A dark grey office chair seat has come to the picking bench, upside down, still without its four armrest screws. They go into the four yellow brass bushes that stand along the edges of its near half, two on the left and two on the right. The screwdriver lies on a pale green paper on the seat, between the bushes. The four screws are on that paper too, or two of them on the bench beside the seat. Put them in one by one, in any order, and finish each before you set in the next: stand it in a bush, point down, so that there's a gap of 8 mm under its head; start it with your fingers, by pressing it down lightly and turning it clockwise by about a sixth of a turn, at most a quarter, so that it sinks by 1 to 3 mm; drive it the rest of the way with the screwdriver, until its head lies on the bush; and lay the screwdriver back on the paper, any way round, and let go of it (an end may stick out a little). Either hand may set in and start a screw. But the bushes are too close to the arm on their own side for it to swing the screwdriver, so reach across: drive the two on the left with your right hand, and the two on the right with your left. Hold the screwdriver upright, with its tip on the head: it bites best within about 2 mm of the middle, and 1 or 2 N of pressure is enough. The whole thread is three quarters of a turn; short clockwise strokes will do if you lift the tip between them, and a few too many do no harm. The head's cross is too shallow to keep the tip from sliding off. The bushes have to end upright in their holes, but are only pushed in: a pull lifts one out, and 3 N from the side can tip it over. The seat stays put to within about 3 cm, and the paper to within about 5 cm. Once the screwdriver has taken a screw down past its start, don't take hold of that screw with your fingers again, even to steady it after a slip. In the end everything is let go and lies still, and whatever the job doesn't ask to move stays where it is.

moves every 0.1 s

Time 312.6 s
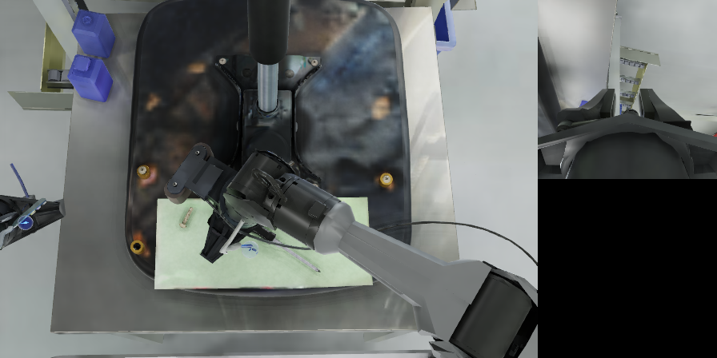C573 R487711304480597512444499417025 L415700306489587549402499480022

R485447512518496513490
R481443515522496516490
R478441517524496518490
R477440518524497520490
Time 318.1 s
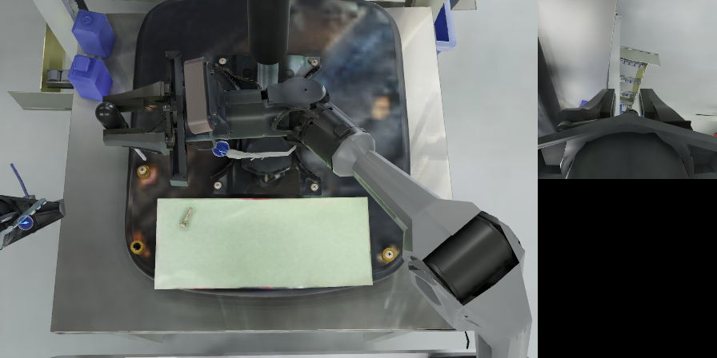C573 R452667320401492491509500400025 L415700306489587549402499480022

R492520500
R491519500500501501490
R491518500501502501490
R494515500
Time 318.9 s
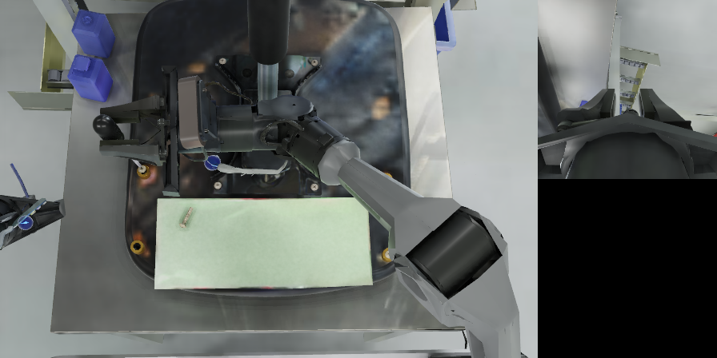C573 R449675320401491494506501400025 L415700306489587549402499480022

R498526503499508495490
R498529504499512493490
R498532506499514492490
R499532507498519491490
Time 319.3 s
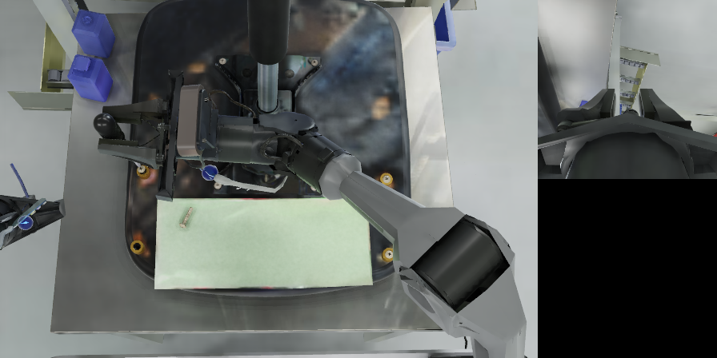C573 R449675321401490506494501400025 L415700306489587549402499480022

R500533507498522491490
R500533507497525491490
R500534506497525491490
R500535504497525490490
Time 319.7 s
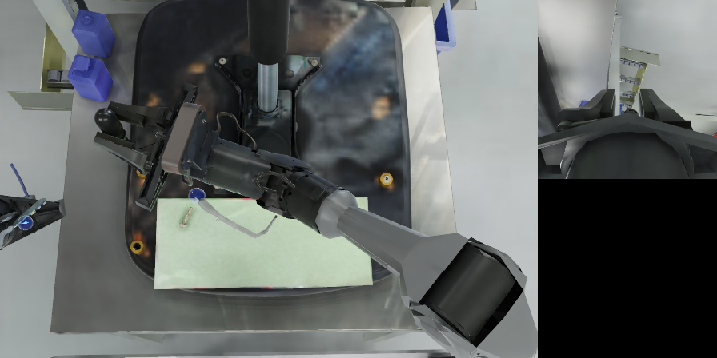C573 R450676324406492534466499406025 L415700306489587549402499480022

R500535502497524490490
R500527499498522492490
R499527497498521492490
R498526496499521492490
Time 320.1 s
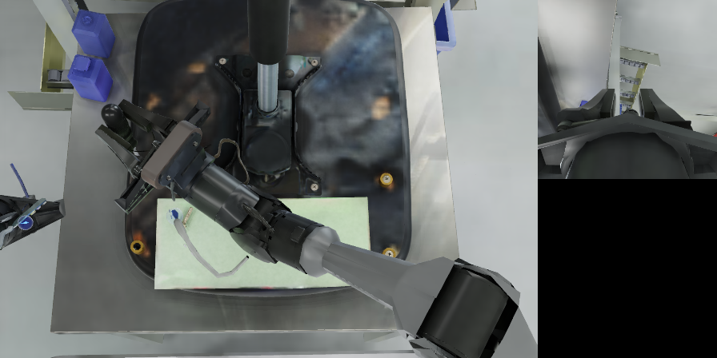C573 R451678326421494561440496420025 L415700306489587549402499480022

R497525494499520492490
R495524494500520492490
R493523494501520493490
R493505494506513495490
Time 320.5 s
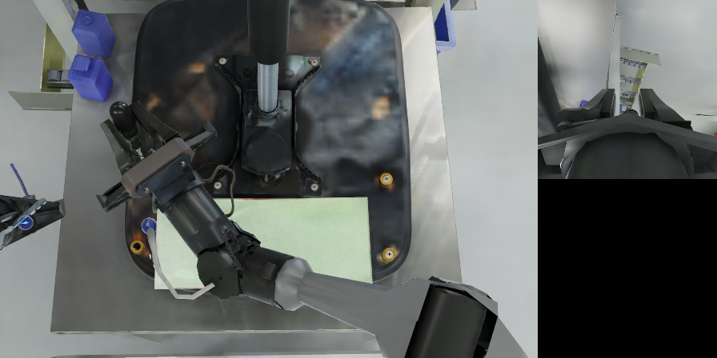C573 R453678327439497579421494438025 L415700306489587549402499480022

R493487493510506498490
R489487491510490497490
R487486491511480497490
R485485488510472498490
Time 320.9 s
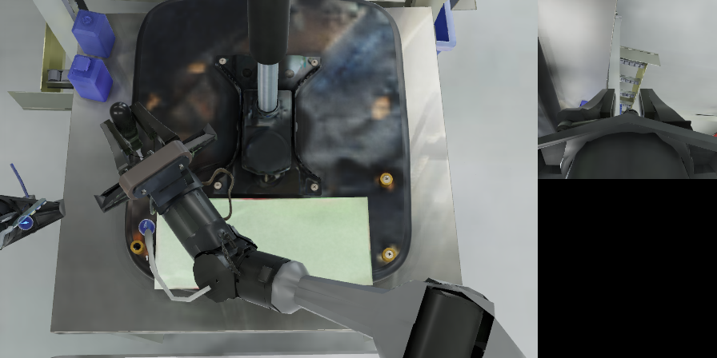C573 R453678326438496578422494438025 L415700306489587549402499480022

R486484487510469498490
R487482485510468499490
R488481484510468499490
R489480483509468500490
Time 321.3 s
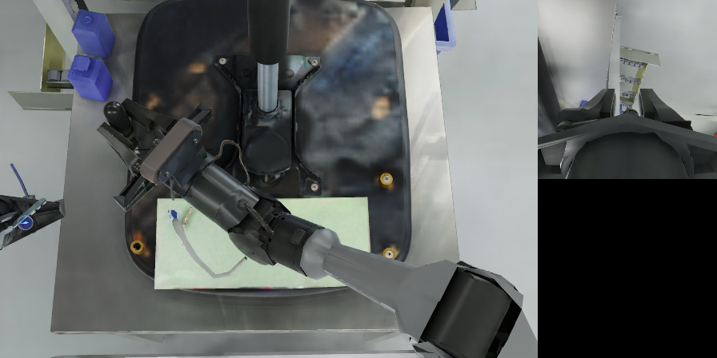C573 R451678326418497557443494418025 L415700306489587549402499480022

R491479482508468501490
R492477482508468502490
R493476482508467503490
R493476481507467504490
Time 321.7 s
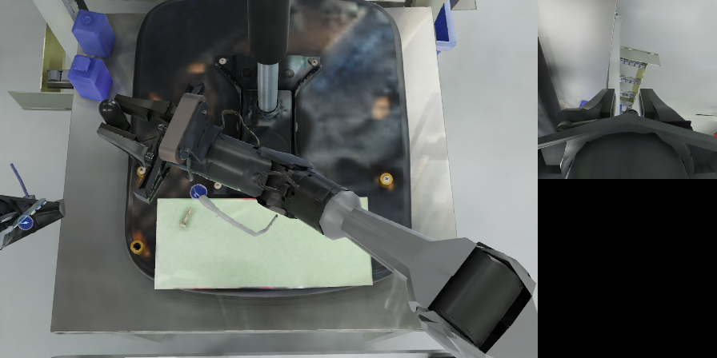C573 R451675326407497536464494407025 L415700306489587549402499480022

R494481480506467503490
R495485479504467502490
R497488481503467501490
R499492484502476501490
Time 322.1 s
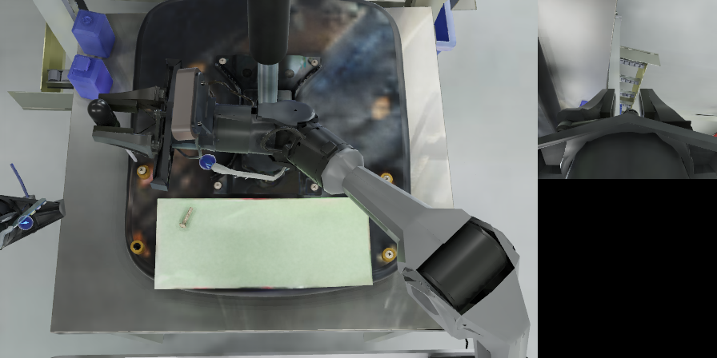C573 R449670323400492502499495400025 L415700306489587549402499480022

R501496488501486500490
R501497492501494500490
R500497495501497500490
R500496497
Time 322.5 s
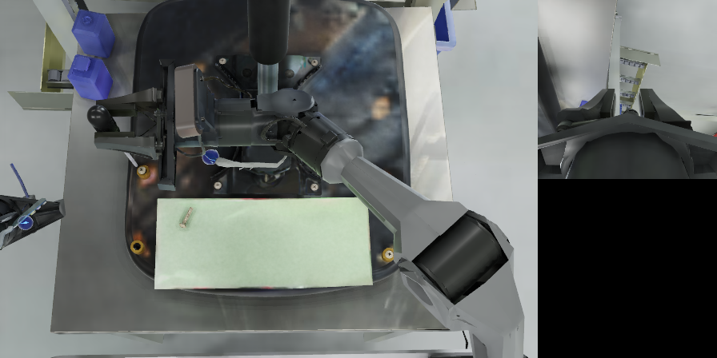C573 R449670321400492495506495400025 L415700306489587549402499480022

R500496497
R500496497
R501498499
hold
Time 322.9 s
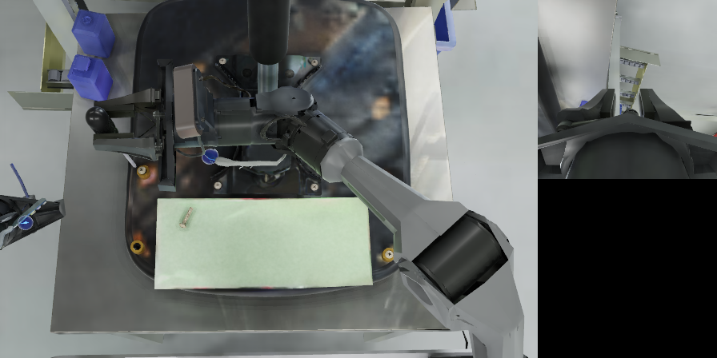C573 R449669320401492493507496400025 L415700306489587549402499480022

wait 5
R500506500501500500490
R499512500503500500490
R499517500504500499490
R499521501504501499490
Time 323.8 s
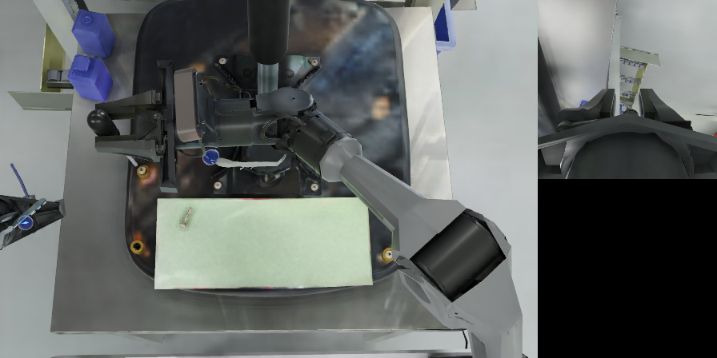C573 R449672320401492492508499400025 L415700306489587549402499480022

R499519501
R499516501
R499519501499500498490
R499523500499500497490
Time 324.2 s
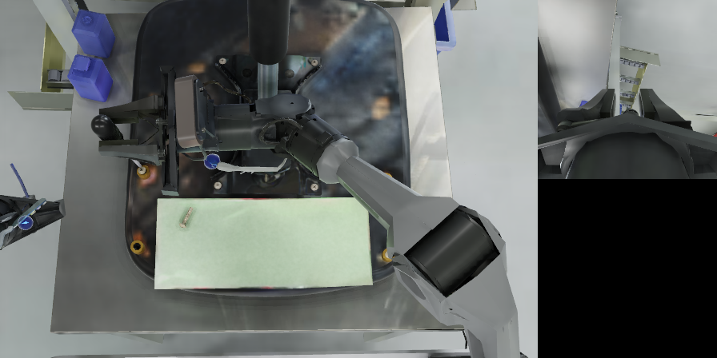C573 R449676321400494493507501400025 L415700306489587549402499480022

R499523501499505496490
R499523502499509496490
R499522502498512495490
R499525504498514493490
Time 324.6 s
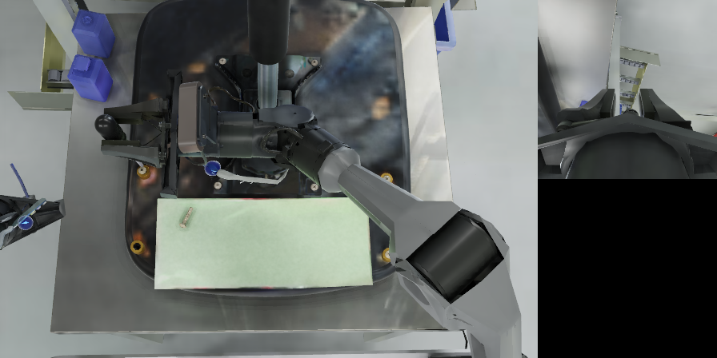C573 R449678322400493501499501400025 L415700306489587549402499480022

R499526504498519493490
R499526504498523493490
R500527505498526493490
R501528504497526492490
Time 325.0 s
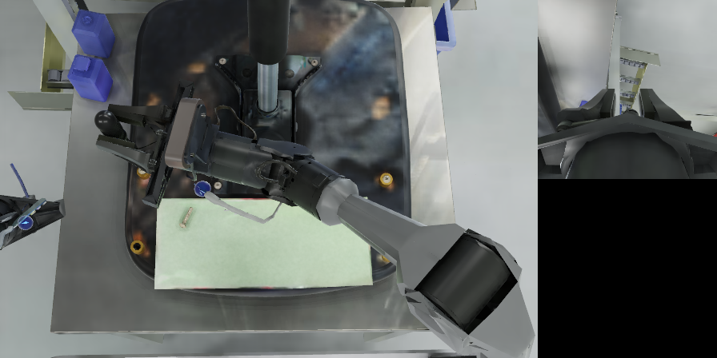C573 R449678323403493523477500403025 L415700306489587549402499480022

R501529502497525492490
R501530500497524491490
R500529498498523491490
R500529496498522491490
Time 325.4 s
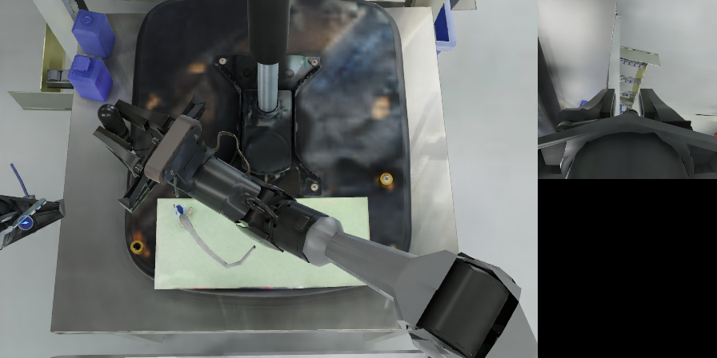C573 R450678326416494554446496416025 L415700306489587549402499480022

R499528494499521491490
R498528493499521491490
R497527493500521491490
R494525492501520491490
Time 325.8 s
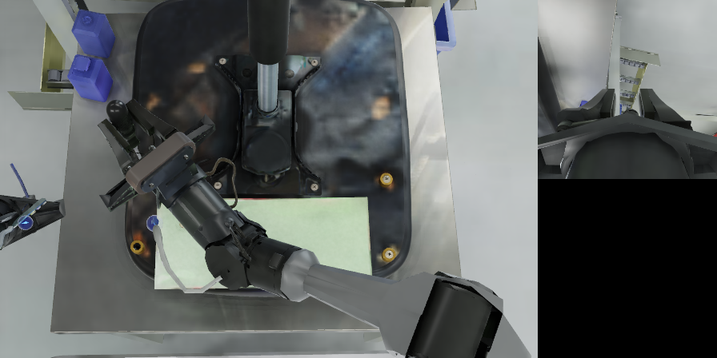C573 R452678327433496574426494433025 L415700306489587549402499480022

R494508491505513493490
R493490491509505495490
R489489489510490495490
R486488487511479496490
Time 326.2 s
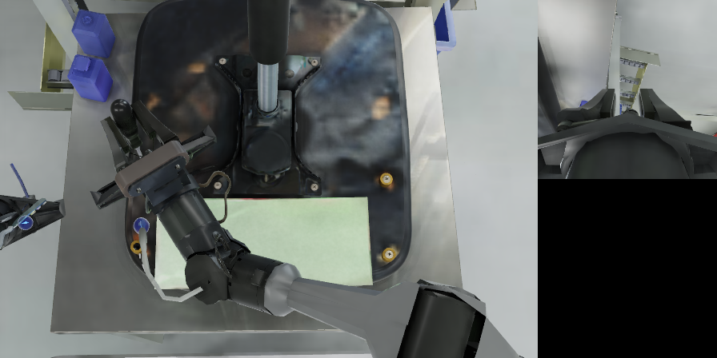C573 R453678327443497582418493443025 L415700306489587549402499480022

R485488485510471496490
R486486484509468497490
R487485483509468497490
R489484482509468498490
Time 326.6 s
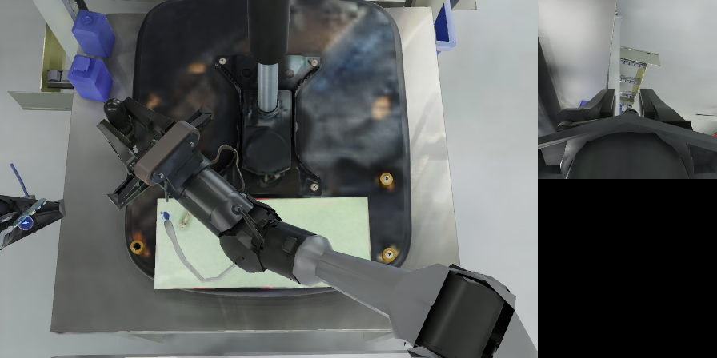C573 R451678327422497563437492422025 L415700306489587549402499480022

R490483480509468499490
R492482480509468499490
R492482479508468500490
R493480480508468501490
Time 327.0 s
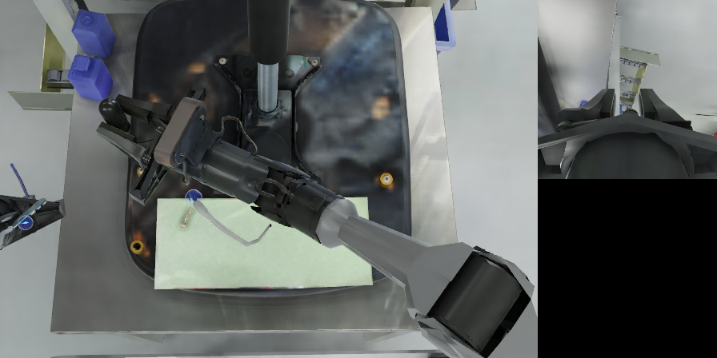C573 R451675326408497538462494408025 L415700306489587549402499480022

R493483479506468502490
R494489479505468501490
R495494480503468500490
R496496482502469499490
